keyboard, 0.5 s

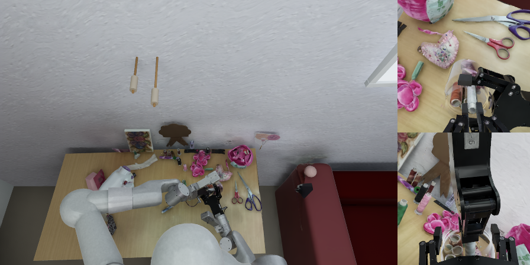R 38 1195 338, -35 -4 93, 78 -57 27, 66. L 30 1175 326, 49 82 30, 50 2 -87, 11. Camera 1314, -1 88 48, 100 1 0

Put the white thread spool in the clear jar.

R> x21 L> d1 z15
